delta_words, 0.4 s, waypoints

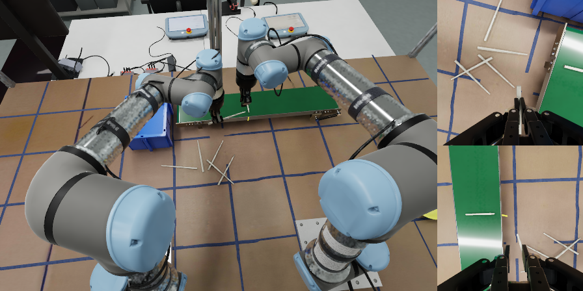R 86 704 566, 0 100 0, 9 0 -100, 22. L -31 754 512, -1 100 0, -36 0 93, 6. Camera 946, -2 89 46, 100 2 0

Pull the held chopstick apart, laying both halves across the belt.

R right 0 close 1 L right 17 up 48 away 44 cw 16 close 6
